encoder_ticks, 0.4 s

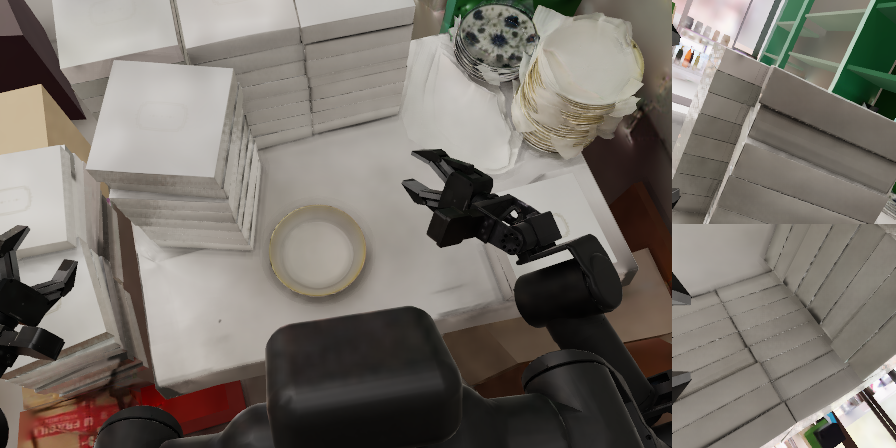R joints 15 -37 -1 -142 22 19 40, 420 -157 284, 74 57 -36, 59 -30 75, 46. L joints 32 30 44 -109 -9 -39 -37, 361 416 291, 90 -43 -12, -28 -35 -89, 89. Camera 21 22 1103, 36 -4 -93, -12 -99 0
2223,1628,2041,434,2293,2263,2505,46,2417,2386,2548,808,1950,1608,1633,89

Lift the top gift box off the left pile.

1897,1630,2302,592,2411,2165,2531,20,2249,2482,2503,981,1784,1381,1755,81
